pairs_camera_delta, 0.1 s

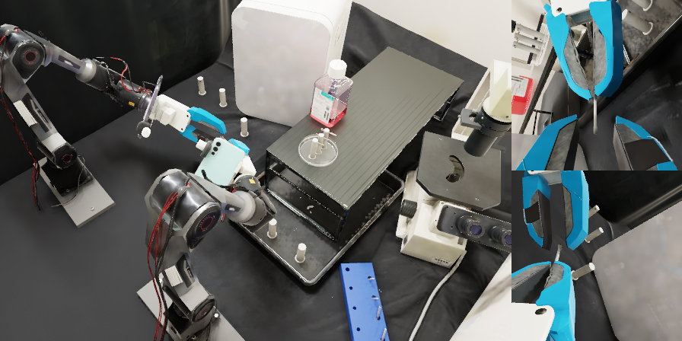R -67 -63 1040, -23 -53 81, 57 -75 -33, 2. L -99 -91 1056, 89 45 9, -43 74 51, 30. Camera 904, 0 -62 -79

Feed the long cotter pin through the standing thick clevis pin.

R: position x=+0 y=+0 z=+0 rotation rx=+0.0 ry=+0.1 rz=+0.1 grip=-2 | L: position x=+1 y=-2 z=+2 rotation rx=+0.3 ry=+0.0 rz=+0.0 grip=+1
